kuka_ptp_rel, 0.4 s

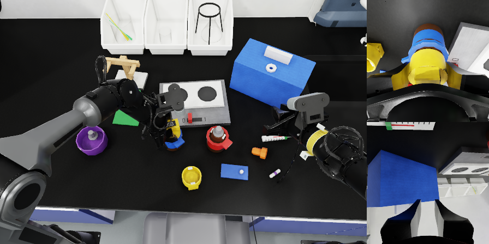R joints 8 75 -27 -44 -16 44, 340 -208 137, 82 31 -48, -30 95 9, 22. L joints -25 100 -67 -26 51 65, 303 79 84, 8 -41 -91, 97 25 -3, 53. Camera -9 4 697, 48 6 -87, 4 -100 -4

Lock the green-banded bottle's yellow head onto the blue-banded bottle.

R: GRIP(22.1)
L: PTP_REL {A1 0.29, A2 0.70, A3 -0.86, A4 -0.10, A5 1.36, A6 3.05}
L: GRIP(12.0)
